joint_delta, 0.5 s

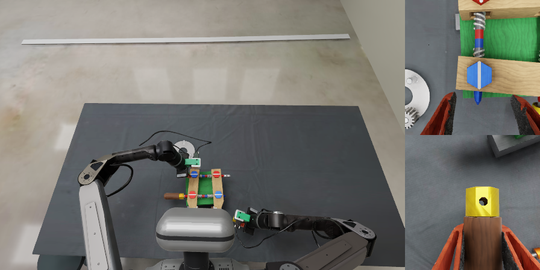R joints 2 114 -31 -49 -56 16, 236 -192 69, 17 47 -86, 94 -33 1, 29. L joints -38 155 -76 0 69 13, 442 53 192, 0 -34 -94, -100 2 0, 49. Camera 52 -24 1212, 50 1 -87, -1 -100 -2

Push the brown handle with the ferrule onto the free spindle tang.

R545465476566536437471 L500500499500500500501
